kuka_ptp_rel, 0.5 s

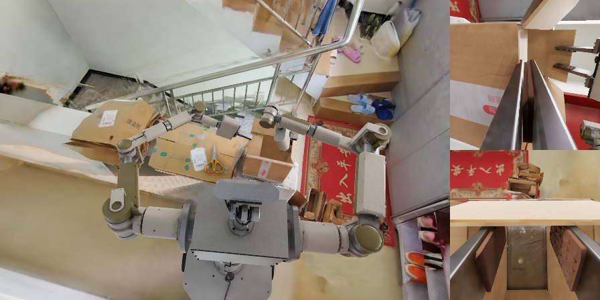R joints 1 78 -83 -94 -118 -12, 470 -243 290, -8 -46 -89, -99 14 1, 37. L joints 15 71 -64 -156 51 0, 528 -44 260, -14 -95 -29, -4 -29 96, 0. Camera -161 49 1360, 48 2 -88, 9 -100 2

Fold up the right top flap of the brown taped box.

R: PTP_REL {A1 0.65, A2 -3.93, A3 -3.53, A4 0.44, A5 -0.20, A6 -0.47}
R: GRIP(36.7)
